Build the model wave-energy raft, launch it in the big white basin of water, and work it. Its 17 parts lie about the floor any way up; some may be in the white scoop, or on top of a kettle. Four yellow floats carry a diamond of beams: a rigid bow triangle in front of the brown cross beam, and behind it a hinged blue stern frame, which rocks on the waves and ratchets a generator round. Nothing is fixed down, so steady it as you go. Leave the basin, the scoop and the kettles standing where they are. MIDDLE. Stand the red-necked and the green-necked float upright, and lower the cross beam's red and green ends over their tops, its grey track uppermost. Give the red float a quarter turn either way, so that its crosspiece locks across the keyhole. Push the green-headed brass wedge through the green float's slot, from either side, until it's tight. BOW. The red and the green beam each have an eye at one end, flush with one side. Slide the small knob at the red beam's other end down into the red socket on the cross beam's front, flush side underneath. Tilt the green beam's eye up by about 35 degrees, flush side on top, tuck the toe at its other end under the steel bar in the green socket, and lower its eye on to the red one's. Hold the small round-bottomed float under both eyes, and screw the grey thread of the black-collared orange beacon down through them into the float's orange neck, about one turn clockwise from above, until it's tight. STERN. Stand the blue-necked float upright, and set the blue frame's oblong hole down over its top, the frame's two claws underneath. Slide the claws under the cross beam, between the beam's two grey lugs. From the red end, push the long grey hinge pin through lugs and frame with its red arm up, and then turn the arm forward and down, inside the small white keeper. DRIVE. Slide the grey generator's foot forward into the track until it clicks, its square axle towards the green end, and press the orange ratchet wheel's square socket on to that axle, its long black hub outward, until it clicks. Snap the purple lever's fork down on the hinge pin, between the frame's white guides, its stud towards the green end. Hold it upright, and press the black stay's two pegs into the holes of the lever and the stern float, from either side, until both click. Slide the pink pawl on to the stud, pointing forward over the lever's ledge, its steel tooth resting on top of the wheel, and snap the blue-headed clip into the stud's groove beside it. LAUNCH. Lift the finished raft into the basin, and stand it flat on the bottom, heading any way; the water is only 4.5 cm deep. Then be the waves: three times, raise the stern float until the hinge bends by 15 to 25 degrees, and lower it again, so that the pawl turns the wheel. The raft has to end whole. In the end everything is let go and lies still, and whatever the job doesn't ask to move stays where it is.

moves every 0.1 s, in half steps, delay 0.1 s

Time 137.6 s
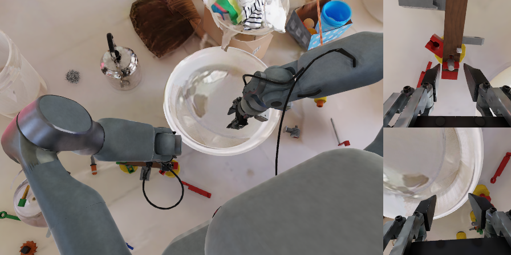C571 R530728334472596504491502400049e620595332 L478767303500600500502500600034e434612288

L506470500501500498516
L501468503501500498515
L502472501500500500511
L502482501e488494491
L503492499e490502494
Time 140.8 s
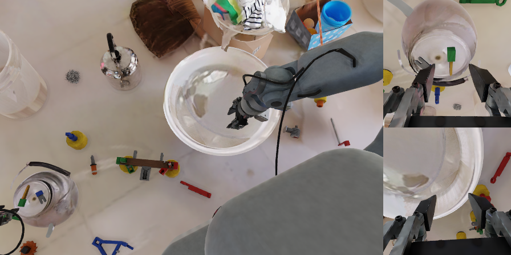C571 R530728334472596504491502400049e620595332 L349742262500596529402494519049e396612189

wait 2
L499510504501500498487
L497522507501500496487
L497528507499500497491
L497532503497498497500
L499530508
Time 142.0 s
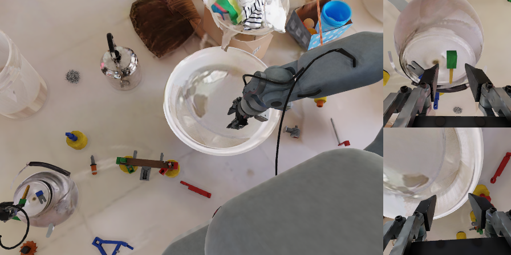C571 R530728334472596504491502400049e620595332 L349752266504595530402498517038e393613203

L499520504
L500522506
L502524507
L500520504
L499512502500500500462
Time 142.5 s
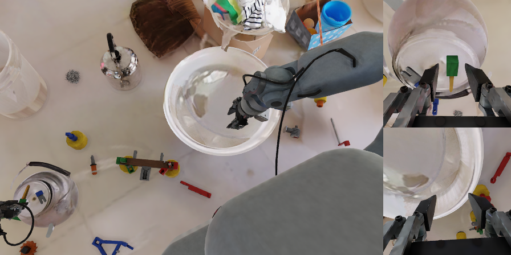C571 R530728334472596504491502400049e620595332 L349757268504596529402499517038e392616208

L500504500500500500462
L500504496498500499474
L500504496498500499485
L500504496498500499485
L501504496500500500485
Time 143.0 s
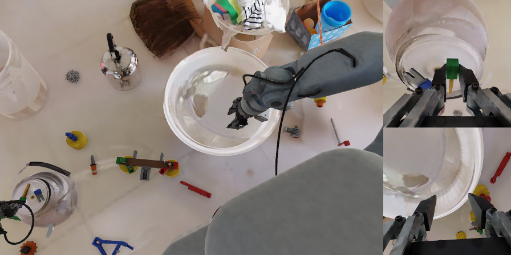C571 R530728334472596504491502400049e620595332 L349758269504595529402499517016e392616209

L501492496
L502480494
L502470501
L502466507
L502466507
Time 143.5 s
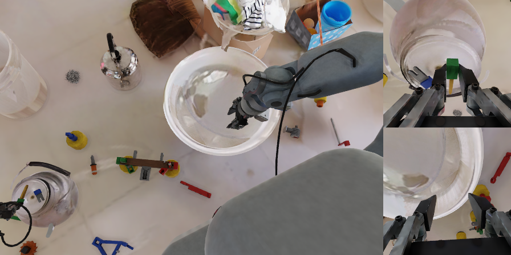C571 R530728334472596504491502400049e620595332 L349753267504596529402499517016e393614206

L502468505
L502482505
L502492507
L503498503
L503498503
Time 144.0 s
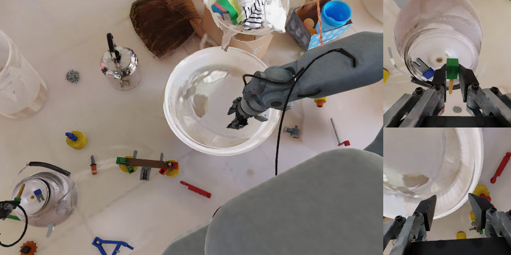C571 R530728334472596504491502400049e620595332 L349750268504596529402499517016e393613203

L500498504
hold
hold
hold
hold
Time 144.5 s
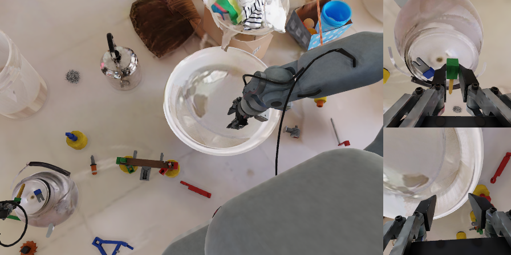C571 R530728334472596504491502400049e620595332 L349749268504596529402499517016e393613203

R495500496497502501500e500500500
R488502482493508506500e497502503
R474504468487514510500e493504506
R467506453480522512500e488506508
R460504448477528515500e485506511
R457504451476534517500e483506511
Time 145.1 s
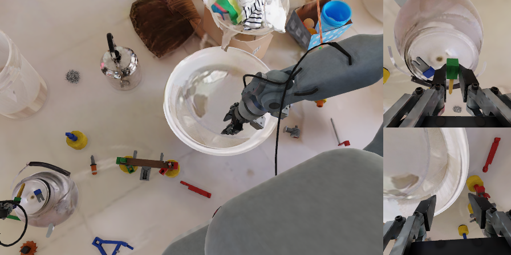C571 R524729327465593498477489403049e618596333 L349749268504596529402499517016e393613203

R462508455475540514500e482510512
R471512463477544510500e482512514
R479514470478548506500e480510514
R492518477478548502500e480510512
R501522486481546499500e483512511
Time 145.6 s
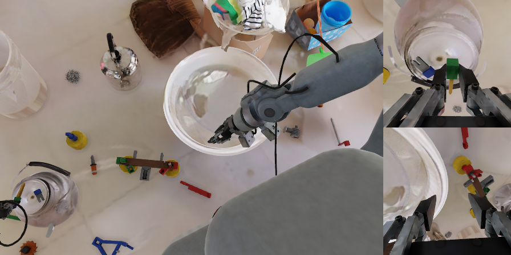C571 R515731319453588496440465428049e614598336 L349749268504596529402499517016e393613203

R510524491484542496500e486512509
R516522491488534493500e486510509
R516518493492526493500e489506506
R511512494495514496500e491504505
R505506493e497502503
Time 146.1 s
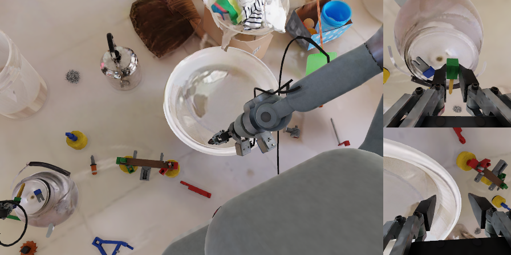C571 R518735319456590501422462450049e611600338 L349749268504596529402499517016e393613203

R501502496
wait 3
Re497500501
R494502498497504501500e497502503
R491502496493506502500e492504503
R484502496490510503500e489504506
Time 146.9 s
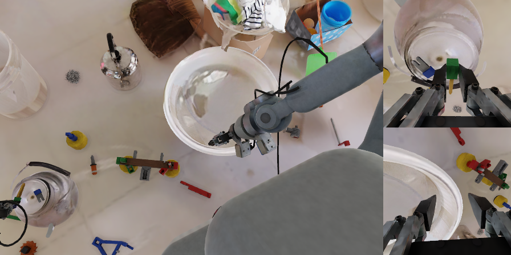C571 R517736317456590500420460454049e609601339 L349749268504596529402499517016e393613203

R477502498490512503500e484506507
R472504495488514504500e481508510
R465504497487518506500e479510511
R461504500485520505500e474512511
R456502498483522506500e471512512
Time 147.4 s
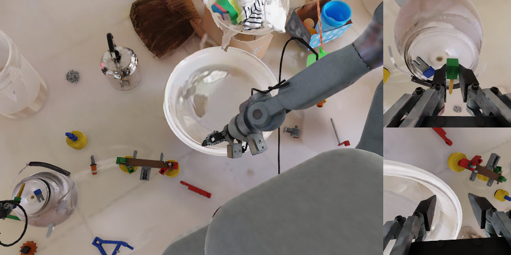C571 R511737316453588496417454470049e605603341 L349749268504596529402499517016e393613203

R450502502482526508500e470514512
R445504504482528508500e467518513
R441506507482530508500e464520514
R438504510480532507500e463522513
R437506512480534507500e461524513
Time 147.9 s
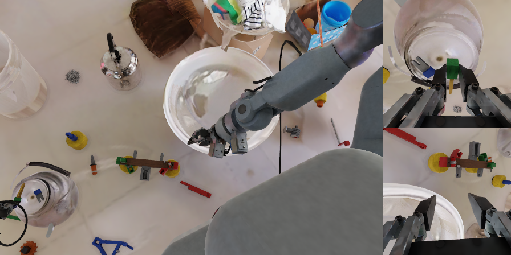C571 R498738316446584494416446501049e597607344 L349749268504596529402499517016e393613203

R433506519482536508500e459526512
R433508519480538507500e458530509
R434510519481540505500e458530509
R436514522481540505500e457532507
R438516521481542503500e455534506
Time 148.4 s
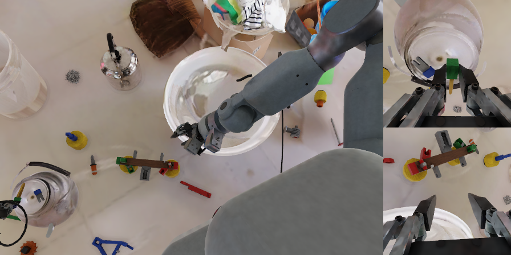C571 R481740321440580499428446544049e585615346 L349749268504596529402499517016e393613203

R444520523482542502500e455534504
R449520516482542502500e456536502
R455524517483542500500e457536500
R460528510482540497500e458538498
R466530506483540495500e458538497
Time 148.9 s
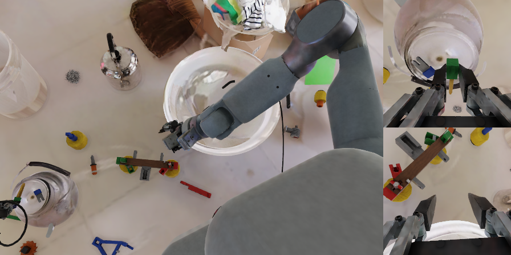C571 R470747325442581509452457576049e574623347 L349749268504596529402499517016e393613203

R470532501481540493500e459538495
R475534492481536493500e460538493
R481534488482534491500e462536492
R488534480483534489500e465534491
R489530474483532489500e466534489
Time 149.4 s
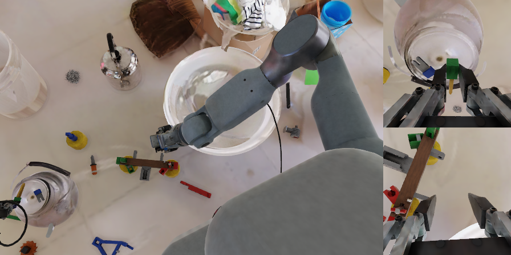C571 R466755323452587512476473593049e565631345 L349749268504596529402499517016e393613203

R493530469483528489500e468532488
R495528468483524489500e472530489
R498524467485522488500e475528488
R499520465485520488500e475526488
R497518463487518490500e477522489
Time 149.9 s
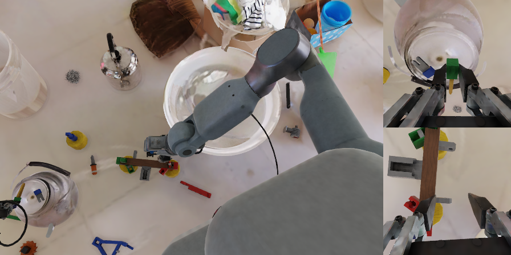C571 R466763313467594507498491600049e557639342 L349749268504596529402499517016e393613203

R500516468488516491500e480520490
R501512470490512492500e484516492
R498508478492508493500e490512494
R498504484495506496500e491510494
R497502492e497506497
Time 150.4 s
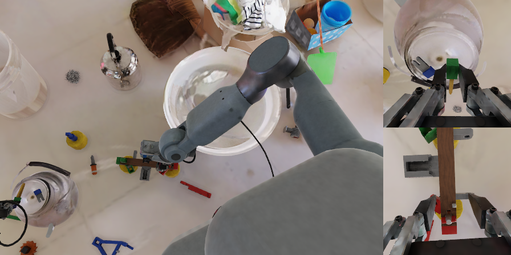C571 R467766306474596503507499600049e554643340 L349749268504596529402499517016e393613203

Re498502499
hold
hold
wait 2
R491516501498500499491
R486530499498500499491
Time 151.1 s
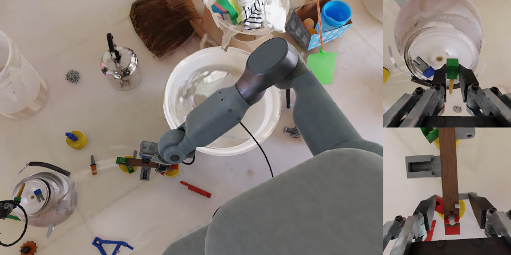C571 R466767305474596502508500600047e552644340 L349749268504596529402499517016e393613203

R487534499500500500493
R492528499e475502492
R494522500e477496493
R496518505
R498516506
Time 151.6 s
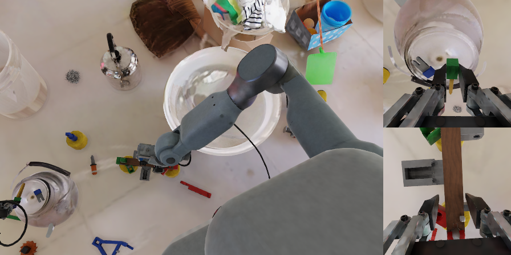C571 R463773305474596502508500600040e548646338 L349749268504596529402499517016e393613203

R499514502
R498512499
R498512499
R498512499
R500512500
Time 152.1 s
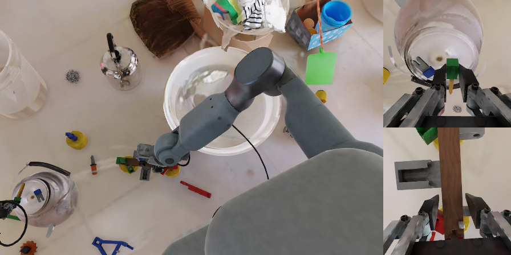C571 R462776305474596502508500600040e547647337 L349749268504596529402499517016e393613203

R500508500
R501504498498500499460
R501502498498500499460
R502502501500500500471
R502502501500500500473
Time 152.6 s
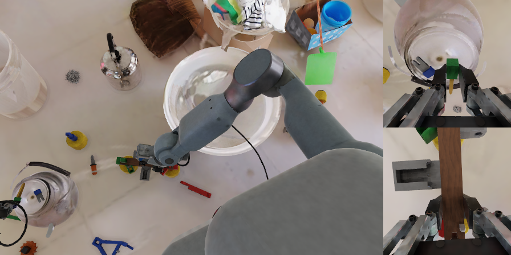C571 R462777305474596502508501600028e546648336 L349749268504596529402499517016e393613204

R502502501500500500473
R502502501500500500473
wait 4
L505498515499508502490e498500510
L522498554502532507490e496500537
L551498606505564510490e496502571
L589502640503588508490e497508600
L627512648502602505490e503514617
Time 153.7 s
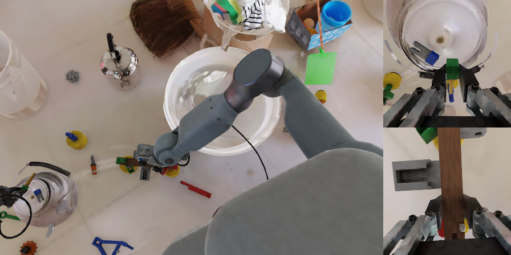C571 R462777305474596502508501600028e546648336 L359749286510596528417493556016e393613216

L653522635501610503490e514520624
L668530602499608497490e521526618
L657530570495594496490e526528603
L624528540495574496490e525526579
L578518520497546497490e518518548
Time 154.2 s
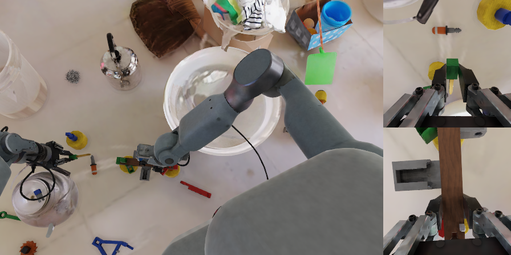C571 R462777305474596502508501600028e546648336 L397755309529595508492494599016e397618241

L528508505498518499490e508510518
hold
hold
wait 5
L518528498495504502490e509512521
L558578495489512506490e530532561
